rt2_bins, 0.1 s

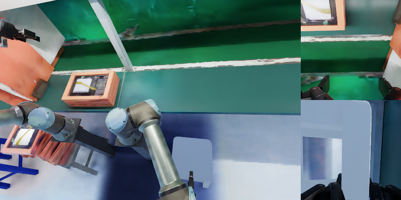R -164 -579 423, 100 -5 -1, 1 0 100, 42. L 375 277 1149, 48 0 -88, 2 100 1, 88. Camera -253 -540 1612, 47 22 -86, 10 -98 -19

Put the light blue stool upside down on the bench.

0 128 128 132 128 128 128 250 128 128 128 128 128 128 0
